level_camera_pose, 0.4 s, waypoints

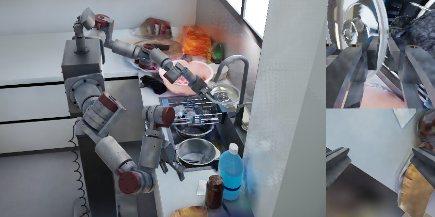R 48 1100 1094, 29 96 2, 71 -21 -67, 82. L 282 1159 1805, 55 77 33, -66 64 -39, 11. Camera 1405, 0 56 83, 100 0 0
R512775524529596502571479433082 L570790701555577533434564461011

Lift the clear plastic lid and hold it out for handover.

R513774527529596504572480433082 L561781688562577510424563487000
